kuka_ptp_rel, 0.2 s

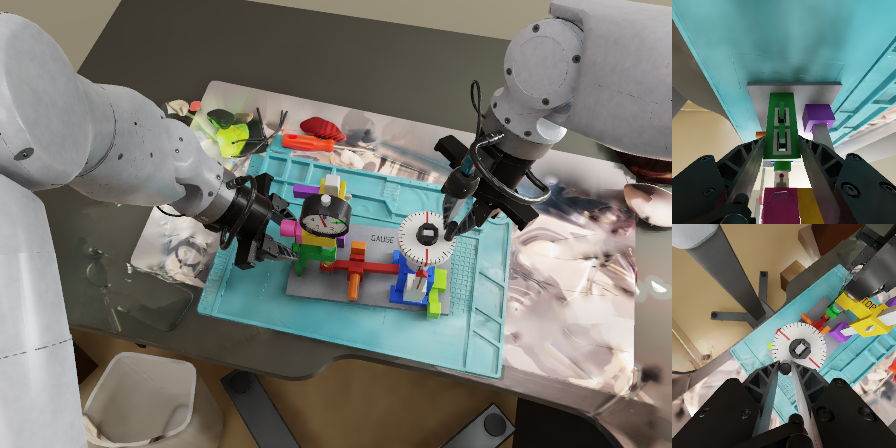R joints 33 -79 -60 -77 63 -24 63, 418 -57 200, -24 24 -94, 69 72 1, 12. L joints -26 -71 92 -88 85 36 36, 416 145 90, 2 -64 -77, 100 3 0, 36. Camera 83 40 790, 47 7 -88, 16 -99 0

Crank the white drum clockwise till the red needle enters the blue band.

R: PTP_REL {A1 0.57, A2 0.19, A3 -0.05, A4 -1.30, A5 -0.18, A6 0.39, A7 -0.67}
R: GRIP(0.0)
L: GRIP(0.0)
